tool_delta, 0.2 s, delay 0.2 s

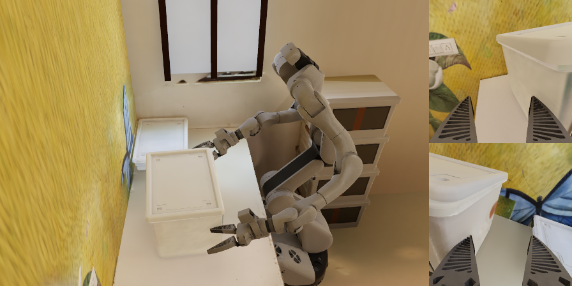R -91 1191 1599, -87 44 -24, -36 -20 91, 118. L -13 1198 1046, -93 37 2, 8 15 98, 118. Camera 1377, 0 56 83, 100 0 0

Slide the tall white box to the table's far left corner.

R520475531504501500501 L502474511502500499501
